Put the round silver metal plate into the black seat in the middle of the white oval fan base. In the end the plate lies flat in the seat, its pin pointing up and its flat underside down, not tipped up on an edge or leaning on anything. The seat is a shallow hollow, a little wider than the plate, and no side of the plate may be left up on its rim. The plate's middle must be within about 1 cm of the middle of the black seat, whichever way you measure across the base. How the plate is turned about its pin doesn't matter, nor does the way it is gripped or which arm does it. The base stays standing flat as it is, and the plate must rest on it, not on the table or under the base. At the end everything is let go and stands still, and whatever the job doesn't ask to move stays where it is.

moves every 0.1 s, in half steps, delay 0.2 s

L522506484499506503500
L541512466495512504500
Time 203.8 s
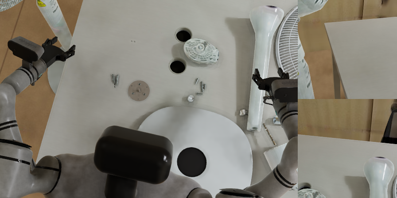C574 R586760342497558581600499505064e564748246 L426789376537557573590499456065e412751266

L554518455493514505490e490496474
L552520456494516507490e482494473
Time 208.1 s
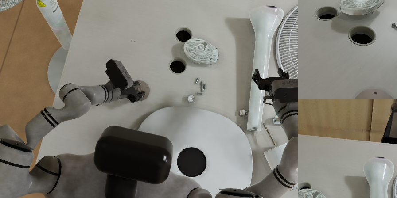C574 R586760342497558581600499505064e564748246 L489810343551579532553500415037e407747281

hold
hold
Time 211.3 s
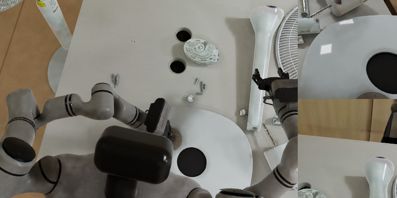C574 R586760342497558581600499505064e564748246 L517794295558579481468500405006e418739304

L512498474500510500495e516486520
L510498479500510500495e513482523
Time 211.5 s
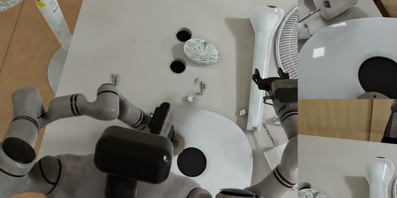C574 R586760342497558581600499505064e564748246 L519794291557579477463500407006e421739305

L509498488502508499495
L510498488500506500495
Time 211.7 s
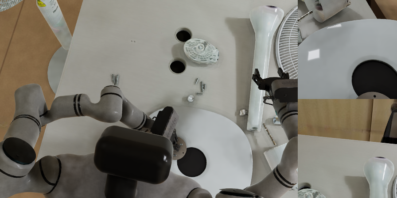C574 R586760342497558581600499505064e564748246 L520794288556579475459500409006e422737306

L510498486500506500495
L509498484499506498495
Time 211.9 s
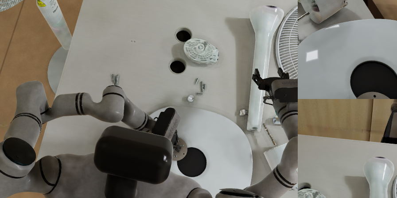C574 R586760342497558581600499505064e564748246 L521794287555579474457500410006e423736308

L507498485500508500495e509484518
L507498489e508480523
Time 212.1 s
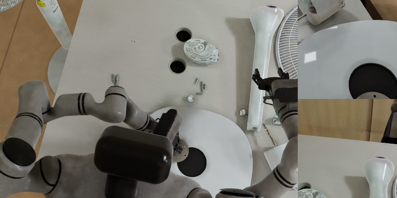C574 R586760342497558581600499505064e564748246 L522794286555579473455500411006e425736308

L504496499
hold
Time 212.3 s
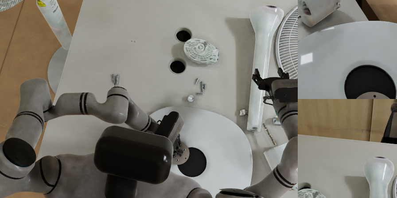C574 R586760342497558581600499505064e564748246 L522794284554579471453500412006e425735309

hold
hold
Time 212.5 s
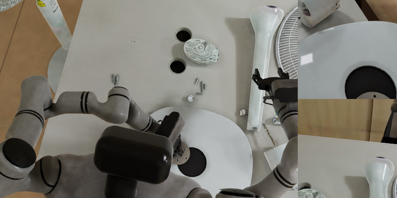C574 R586760342497558581600499505064e564748246 L523794285554579471453500412006e426734310

hold
L516500490
L530502483
L538504476
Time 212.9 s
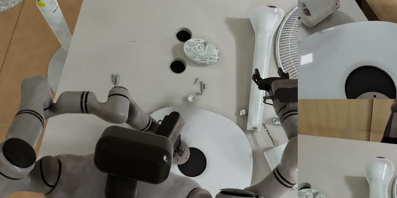C574 R586760342497558581600499505064e564748246 L523794284554579471453500412006e427734310

L536506476
L531506480e529488509
